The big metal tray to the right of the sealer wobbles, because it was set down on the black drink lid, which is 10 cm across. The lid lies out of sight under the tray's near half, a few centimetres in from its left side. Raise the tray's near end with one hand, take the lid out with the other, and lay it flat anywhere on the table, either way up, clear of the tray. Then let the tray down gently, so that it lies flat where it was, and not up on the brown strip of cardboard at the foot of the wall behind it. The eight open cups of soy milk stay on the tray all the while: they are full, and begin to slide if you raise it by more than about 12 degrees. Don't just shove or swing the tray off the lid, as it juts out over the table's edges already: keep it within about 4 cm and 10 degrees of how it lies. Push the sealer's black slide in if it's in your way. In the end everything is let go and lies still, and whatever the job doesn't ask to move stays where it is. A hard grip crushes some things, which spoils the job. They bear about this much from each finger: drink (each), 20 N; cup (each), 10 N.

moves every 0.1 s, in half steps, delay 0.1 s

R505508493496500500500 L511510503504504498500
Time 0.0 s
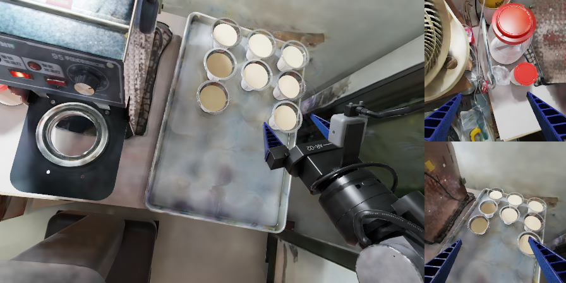C574 R566612284482558579597500522104e562580168 L381612310522582553593499463104e326560224

R510514484492502502500 L521518505505506497500
R515522476488504504500 L547546503512514493485
R519526472486504503500 L569564507518522491485
R530540457478506505491 L583584486516528487474
R536550445471508506491 L589590476519534485481
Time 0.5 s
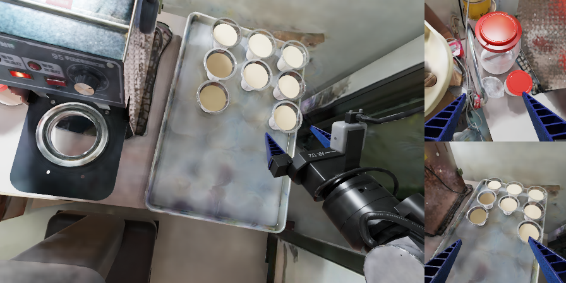C574 R570619277482567572598506519100e562578167 L395623312536571560586500449080e326562224

R540554438470508507489 L585592451515538485471
R539556437470508507493 L576590433509538486479
R541560436467508506491 L564576416506540486469
R541560436468508508494 L553568404502542487478
R541558436468508508491 L541558393499540489468
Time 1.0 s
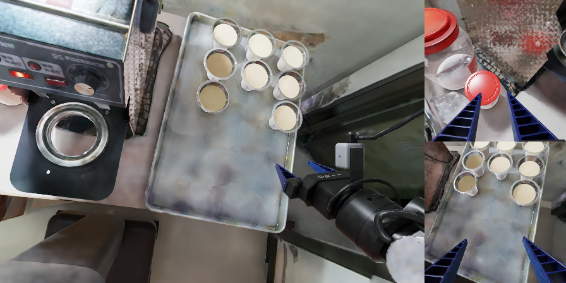C574 R581634261482583552598516509084e564572170 L415643295566557548560497420032e326564227

R541558436468510508493 L535548387497540490477
R539558437468508508491 L531536379496542493489
R540558434467508506494 L530528376495542494500
R541556436467510506491 L536516375495542494500
R541556436468508508493 L540508379495544494500
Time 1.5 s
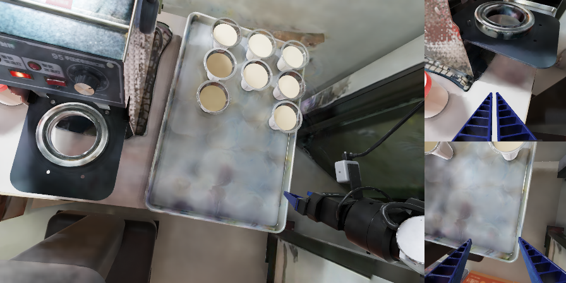C574 R591649244479594527597523495070e568568178 L425652263583553516524492403008e328563234

R540556438470508507491 L557494393498544492500
R540554438470510507494 L570488405503542492500
R530542450476508506494 L584480433507538487500
R525530462481506503500 L590478457509534486500
R516522476488502502500 L567484481509524491500
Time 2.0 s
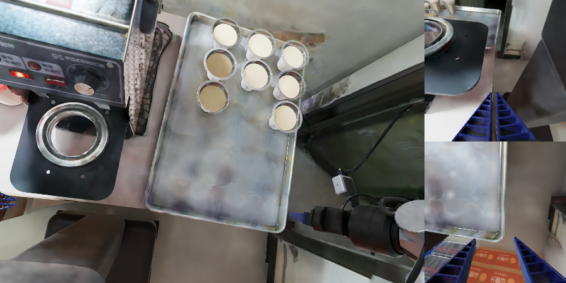C574 R599661230474596506595526483059e572567190 L443649241588546486488494401008e330571243

R515516481489502501500 L541488492506514495500
R508510489494502501500 L518496500504506498500
R501504497 L504500500
hold
hold
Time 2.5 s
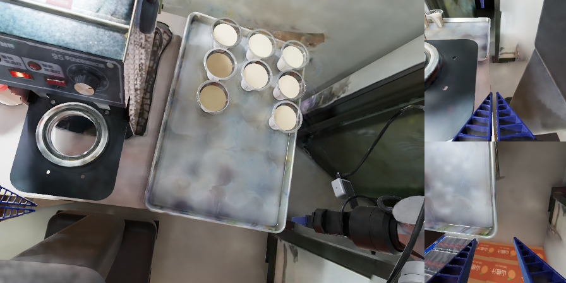C574 R601663227474597502595526481059e572570194 L449648240588544482481497402008e334575252

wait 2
L502502508500498500500
L504504516502494499500
L506504529503492501500
L505504536503490501500
L508504554507486501500
L510504567507482501500
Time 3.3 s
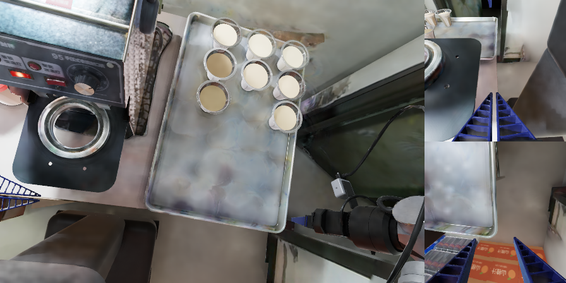C574 R601663227474597502595526481059e572570194 L450648248589544490489500401008e334576252

L512502579509478500500
L513500586510476502500
L513500581510478502500
L513500577509480500500
L510500562507482501500
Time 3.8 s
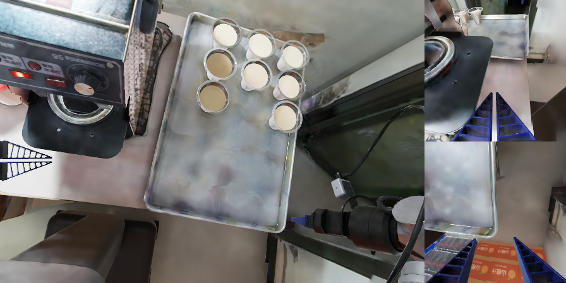C574 R601663227474597502595526481059e572570194 L454649268589545511508508401008e336579254

L506500551505486502500
L505498531503492501500
L504498520
L504504500
L505508484501500497500
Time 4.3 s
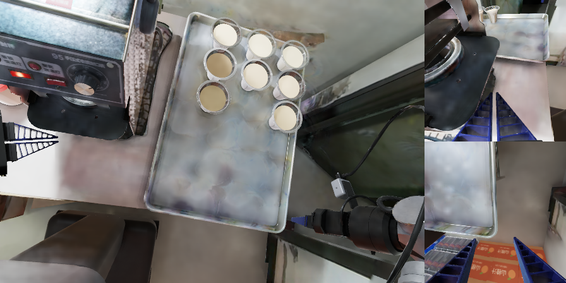C574 R601663227474597502595526481059e572570194 L455649275587545518515510402008e338583255

L517522455495504491500
L527534436492506489500
L541552436489508488500
L555564442486508487500
L564574462488508486500
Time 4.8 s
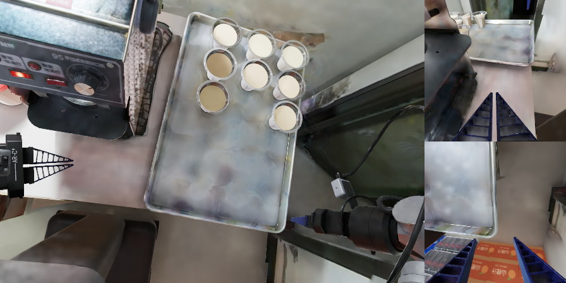C574 R601663227474597502595526481059e572570194 L465659260593536509509502400008e342599250

L568578478489508488500
L563574499491504491500
L557566506494504492500
L537546510495502496500
L521530509496500497500
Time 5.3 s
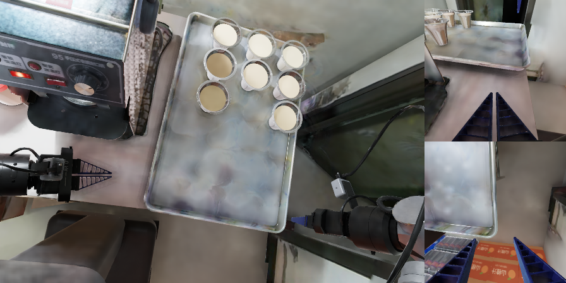C574 R601663227474597502595526481059e572570194 L480675258596528501503494400008e354620245

L510514506
L502506504
hold
hold
hold
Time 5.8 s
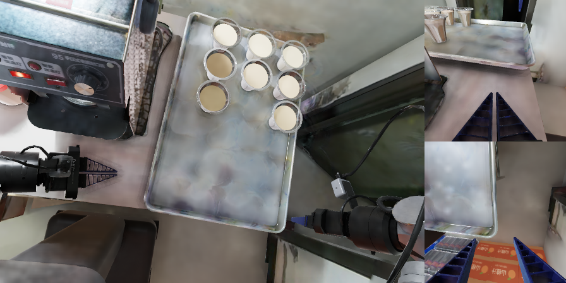C574 R601663227474597502595526481059e572571194 L481677259596527501503493400008e357622245

R498510501500500500493
R496520502500500500493
R490540503500500500484
R486556503502500499487
R483556502502500499490
R486550503
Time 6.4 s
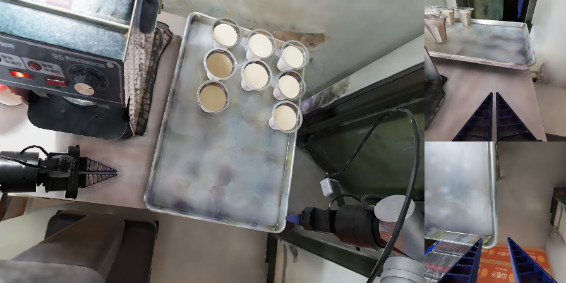C574 R598673228474597502595526481038e572576193 L481677259596527501503493400008e357622245

R491536505
R493526504
R499514503500500500464
R500506500500500500464
R502500499500498500479
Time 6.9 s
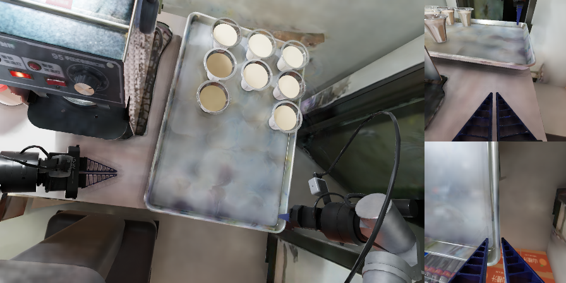C574 R597679228474597502595526481007e571581194 L481677259596527501503493400008e357623245

R500500500500498500494
R500500500500500500494
R500500500500500500494
R500496500 L503500501
R500490500498500501494 L504500500
R503478501496500500494 L511502499
R504466503494500501494 L516504501
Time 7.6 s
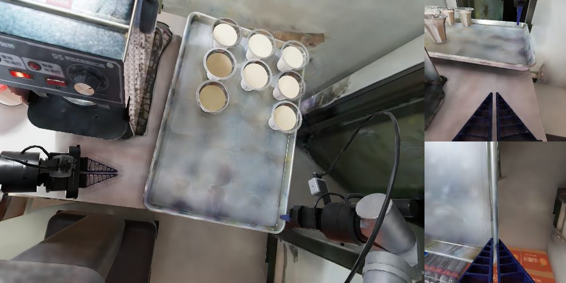C574 R596678228473596501594527481007e572580194 L482677259596527501503493400008e359623245

R506456503491498500494 L521506500
R505452504491498500494 L522508500
R505452506491500500494 L524508499
R507452505491500500494 L523508501
R507456505491498500494 L521506500
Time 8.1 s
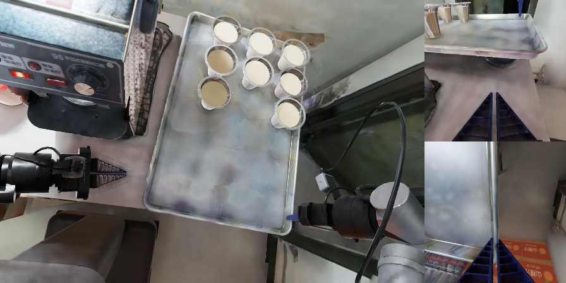C574 R596667229471596493594527479007e573575197 L488679258596527501503493400008e363625246

R507460505493498499494 L518506500
R506470503 L512504501
R505480502497500499494 L507502501
R505488502 L503502501
R504492500
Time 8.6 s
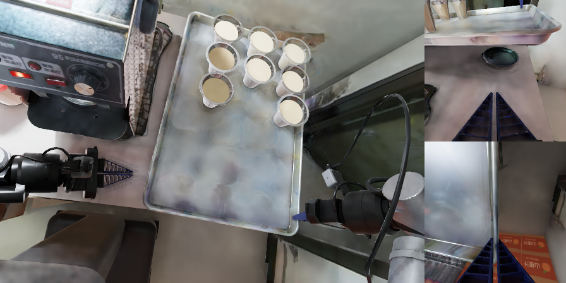C574 R596662230471595489594526478007e573573200 L491679258596527501503493400008e366626247

R504494500
R504494500
R504494500
R504494500
R504494500
R503496501
hold
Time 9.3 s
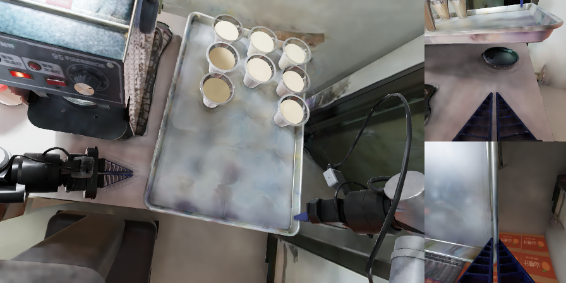C574 R597661230471595489594526478007e573573200 L491680258596527501503493400008e367627247

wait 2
L515500499500502500500
L529498496
L561498491500506500500
L587500486500508500500
L599498486502510499500
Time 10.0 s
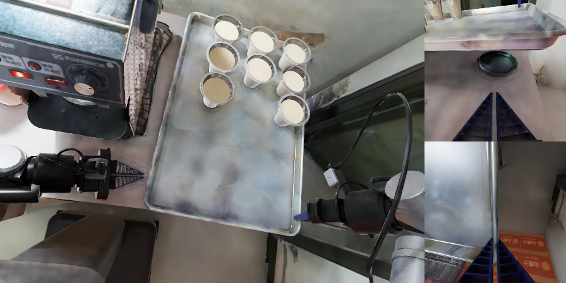C574 R597661230471595489594526478007e573573200 L503679256596527497499493400008e375628251

L595502486501508502500
L566502492501506502500
L541502496
L517522502
L504532500
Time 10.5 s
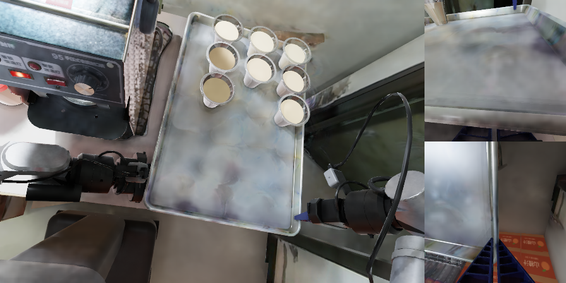C574 R597661230471595489594526478007e573573200 L519680254596527492493494400008e391629255

L493526504
L493510504
L482508505
L471508506
L455508510
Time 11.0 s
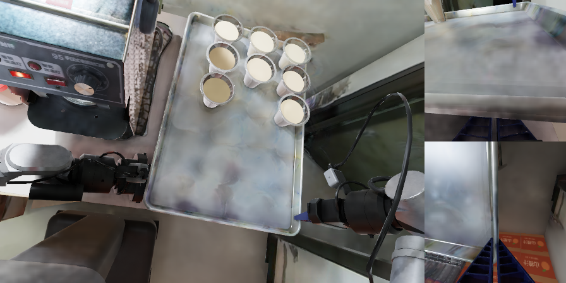C574 R597661230471595489594526478007e573573200 L517682254596526492493494400008e389630253

L442508510499500503500
L422510514
L408510514501502502500
L402508515
L400508516
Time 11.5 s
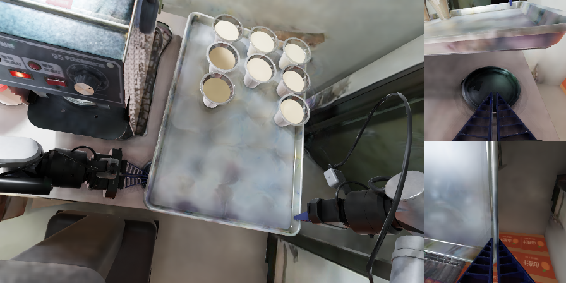C574 R597661230471595489594526478007e573573200 L498682257596526490491494401008e375627253

L399508515499500503500
L400510516
L419510513
L436510511499500503500
L455508508
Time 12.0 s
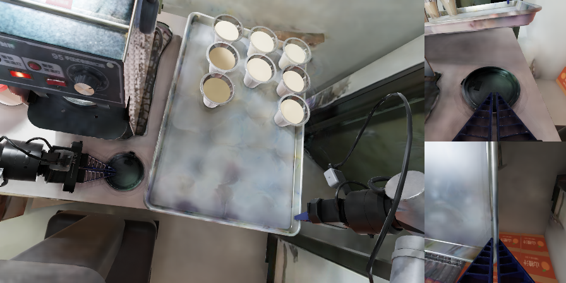C574 R597661230471595489594526478007e573573200 L477682259596526488490493401008e360621250

L468510508
L481496503
L488484504
L496474500
L500468500
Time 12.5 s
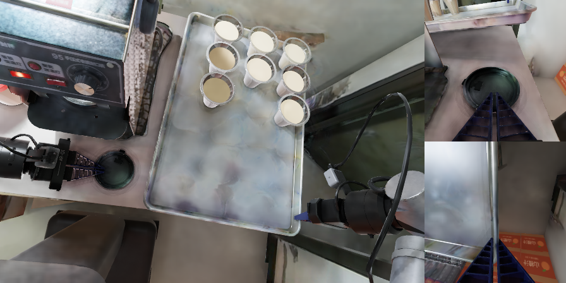C574 R597661230471595489594526478007e573573200 L473679260596527489490493401008e356618250

L500482500
L500494500
hold
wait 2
R499506498 L489496501500500500505
R499512498 L483490502500500500505
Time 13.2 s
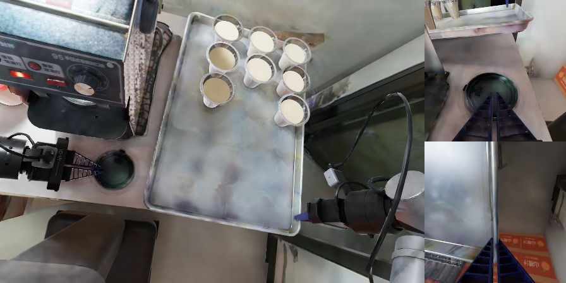C574 R597661230471595489594526478007e573573200 L473676260596527489490493401009e353615251

R498526496504500500494 L475484504500500500512
R496536493508500498494 L468476503500500500510
R495544491509500500494 L463476503500500500515
R496548493509500500494 L463474503499500498510
R495548494509500500494 L472480503500500500510
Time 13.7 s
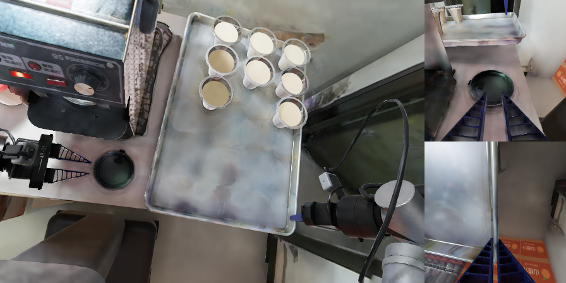C574 R597670228473596495595525480007e572576197 L464671261596527488490493401030e348610250

R495546496509500500494 L481486503500500500506
R495542496509500500494 L491492500
R495540498509500500494 L496498500
R495532498506500499494
R496526500504502500494
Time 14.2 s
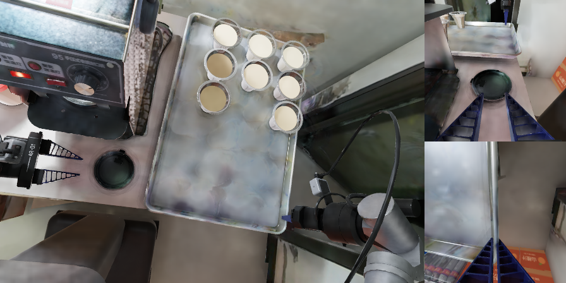C574 R597679227474597502595526482007e571581193 L462669262596527488490493401035e345608250

R497520499
R496516500504500500494
R496512500
R498510501
R498506501
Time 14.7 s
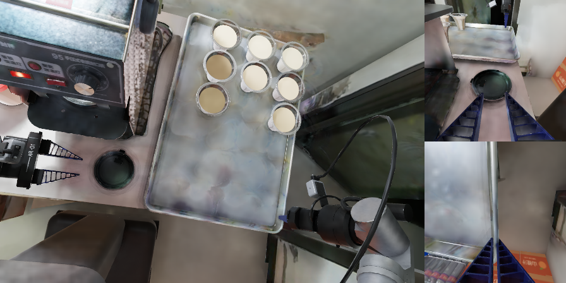C574 R597683227475597504595525482007e571583192 L462669262596527488490493401035e345608249

R496504500
R496504500501500502524
R496504500501500502524
R496504500501500502517
R494504501
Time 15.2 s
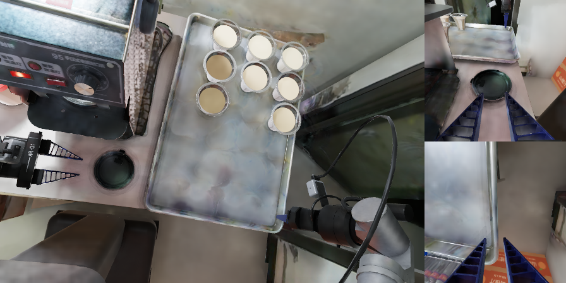C574 R597683227475597504595526483030e571583193 L462669262596527488490493401035e345608249

R496504500
hold
hold
R502492499
R504482500
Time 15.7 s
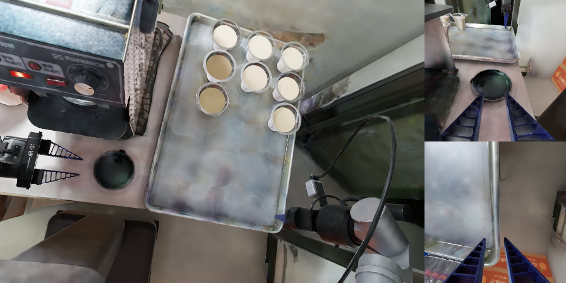C574 R596683228474596505595526482030e571582192 L462669262596527488490493401035e345608249

R512458498499500498514
R519440497499500498514
R520434496500500500517
R518434495500500500511
R515452494499500498509
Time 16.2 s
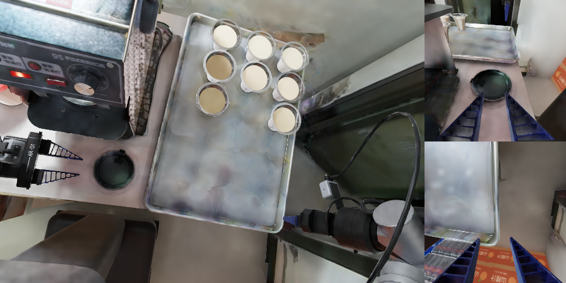C574 R600669227474596505595527482052e572576192 L462669262596527488490493401035e345608249

R510470497
R504486498
R503494501
hold
hold
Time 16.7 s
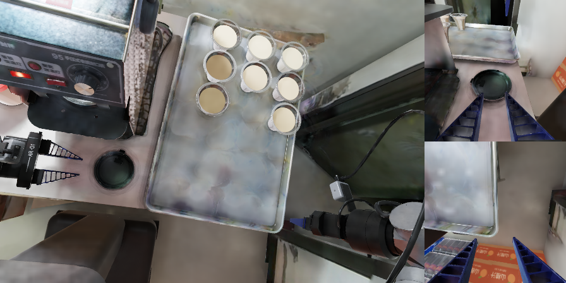C574 R601665227474597504595526482056e572572191 L462669262596527488490493401035e345608249

hold
hold
hold
hold
hold
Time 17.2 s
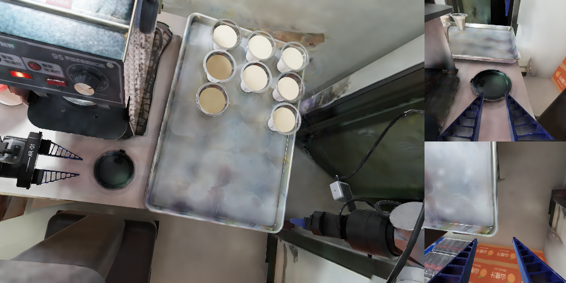C574 R601665227474597504595526482056e572572191 L462669262596527488490493401035e345608249

hold
hold
hold
hold
hold
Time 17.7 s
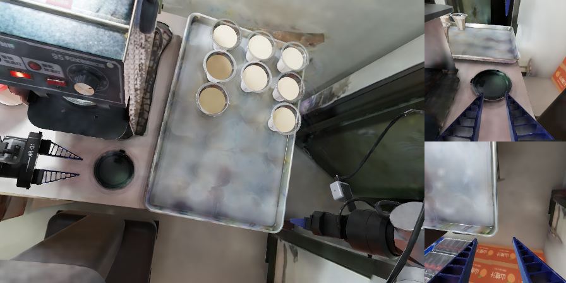C574 R601665227474597504595526482056e572572191 L462669262596527488490493401035e345608249

done
